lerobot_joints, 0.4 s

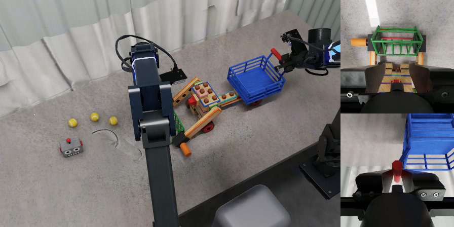R joints -31 95 42 8 -18 -18, 368 -417 179, 71 -7 -70, 10 100 0, 16. L joints -21 134 114 -63 15 72, 429 36 170, -3 -29 -96, 100 -8 0, 41. Camera -169 354 1037, 51 -29 -81, -51 -86 -1
{"right_j1.pos": -30.8, "right_j2.pos": 95.1, "right_j3.pos": 41.6, "right_j4.pos": 7.6, "right_j5.pos": -17.6, "right_j6.pos": -18.3, "right_grip.pos": 19, "left_j1.pos": -21.0, "left_j2.pos": 134.0, "left_j3.pos": 114.1, "left_j4.pos": -62.6, "left_j5.pos": 15.2, "left_j6.pos": 72.0, "left_grip.pos": 48}

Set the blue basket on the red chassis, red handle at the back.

{"right_j1.pos": -30.8, "right_j2.pos": 95.7, "right_j3.pos": 41.1, "right_j4.pos": 8.4, "right_j5.pos": -17.5, "right_j6.pos": -18.3, "right_grip.pos": 0, "left_j1.pos": -21.0, "left_j2.pos": 134.0, "left_j3.pos": 114.1, "left_j4.pos": -62.6, "left_j5.pos": 15.2, "left_j6.pos": 72.0, "left_grip.pos": 50}
